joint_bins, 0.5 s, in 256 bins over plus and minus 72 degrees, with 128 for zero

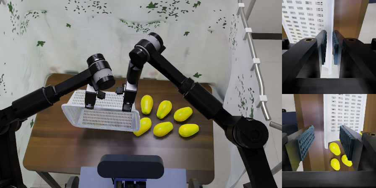R joints 28 110 -30 113 98 -33, 418 45 404, 9 15 -98, 99 -7 8, 41. L joints -28 78 -75 -105 111 31, 430 202 368, 9 21 -97, -99 7 -8, 9. Camera -182 -27 1434, 53 1 -85, 2 -100 0

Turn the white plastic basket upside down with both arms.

122 126 120 123 123 131 124 128 128 128 128 128 128 0
